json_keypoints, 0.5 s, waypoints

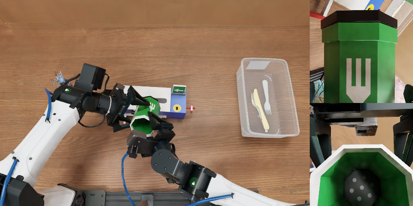R 232 3 209, 85 45 -29, 50 -52 69, 72. L 264 22 200, -6 -83 -56, 50 -51 70, 93. Camera 53 -32 861, 35 1 -94, -1 -100 -1
{"right": {"points": [129.8, -50.5, 243.9, 208.3, 26.7, 177.5, 254.9, -21.0, 241.4]}, "left": {"points": [272.0, 121.7, 267.4, 292.5, -6.4, 239.9, 236.3, 51.2, 160.9]}}

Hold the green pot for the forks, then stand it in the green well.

{"right": {"points": [129.7, -50.3, 243.8, 218.4, 16.4, 191.6, 244.4, -10.1, 227.2]}, "left": {"points": [271.0, 109.7, 259.0, 292.3, -17.8, 230.2, 234.6, 39.5, 152.7]}}
